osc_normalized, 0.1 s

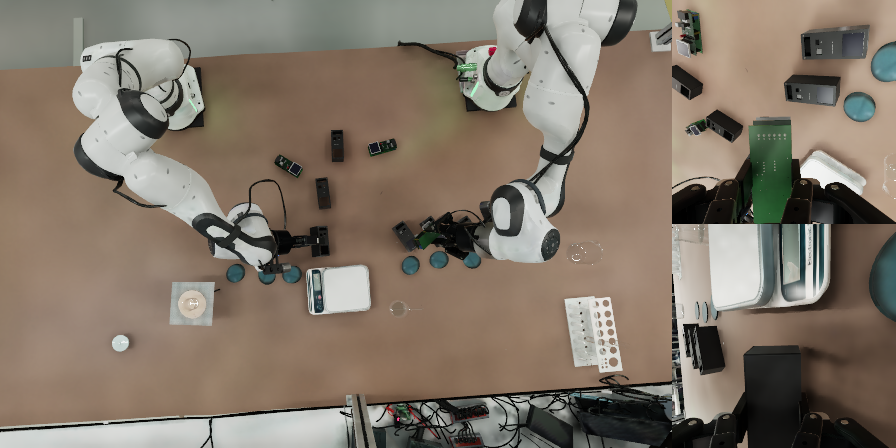R 475 -87 37, -1 80 -60, 1 -60 -80, 44. L 493 239 246, -15 -53 -83, 82 40 -41, 35. Camera 584 -39 1525, -11 1 -99, 7 100 0

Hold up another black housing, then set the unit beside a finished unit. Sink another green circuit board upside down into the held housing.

[0.001, -0.004, -0.006, 0.020, -0.004, -0.001, 0.90, -0.008, -0.049, 0.023, -0.009, -0.027, -0.020, 1.00]
